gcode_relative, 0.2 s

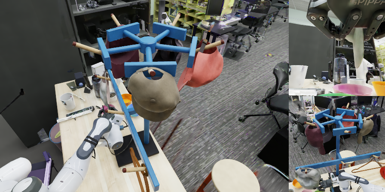R 568 326 169, -4 100 -2, 100 4 0, 34. Camera 552 -579 1039, 23 71 -67, 95 -31 0

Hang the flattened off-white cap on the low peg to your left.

G91 G1 X0.0 Y0.0 Z0.0 A0.0 B0.0 C0.0 S39.8
